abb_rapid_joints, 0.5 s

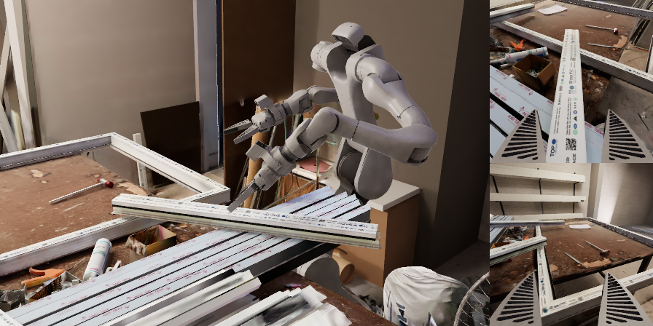R joints -142 5 9 -166 4 -25 7, 359 -263 252, 93 0 -36, 0 -100 1, 119. L joints 78 64 -9 -132 -67 65 -5, 492 203 184, 53 -42 -74, -61 -79 1, 119. Camera 997 1693 887, -31 -89 -34, -94 34 0
T_ROB_R: MoveAbsJ [-142.4,4.6,8.8,-166.5,3.8,-25.0,7.0], vmax, fine, tool0;
T_ROB_R: g_MoveTo 118.6;
T_ROB_L: MoveAbsJ [77.8,64.1,-9.3,-132.1,-67.1,64.6,-5.4], vmax, fine, tool0;
T_ROB_L: g_MoveTo 118.7;

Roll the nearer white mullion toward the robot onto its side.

T_ROB_L: MoveAbsJ [72.2,68.2,-2.0,-129.8,-69.3,62.1,-4.2], vmax, fine, tool0;
